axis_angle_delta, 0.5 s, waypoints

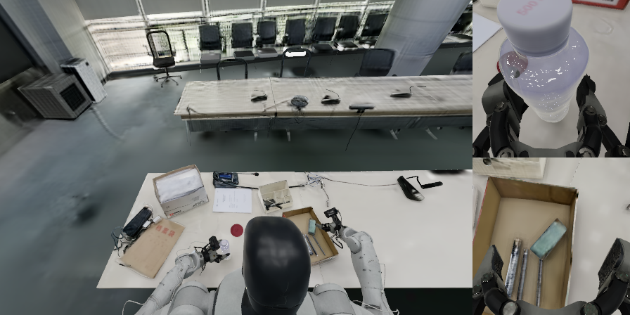R 450 -444 176, 73 32 -60, 38 -92 -2, 120. L 295 159 148, 45 -82 -35, -88 -48 0, 64. Camera -53 70 1305, 68 2 -73, 1 -100 -2

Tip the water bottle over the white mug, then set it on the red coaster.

left position: 0.0 -0.1 3.8; rotation: -0.54 -0.84 -0.08 0.2; gripper: 2.3
